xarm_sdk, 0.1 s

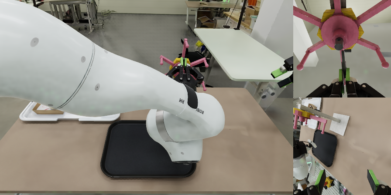R 461 -465 256, 10 68 -72, 27 -72 -64, 88. L 506 -130 303, 93 -9 35, 10 100 -1, 8. Camera -56 14 581, 79 -2 -62, -1 -100 2
right.set_servo_cartesian([461.0, -465.0, 255.6, -138.6, -14.9, 7.8])
right.set_gripper_position(849)
left.set_servo_cartesian([506.0, -130.2, 303.4, -1.7, 69.2, -7.2])
left.set_gripper_position(82)

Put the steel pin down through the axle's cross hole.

right.set_servo_cartesian([461.1, -465.1, 255.5, -138.6, -14.9, 7.9])
right.set_gripper_position(850)
left.set_servo_cartesian([505.4, -132.1, 301.5, -1.5, 69.2, -7.4])
left.set_gripper_position(1)
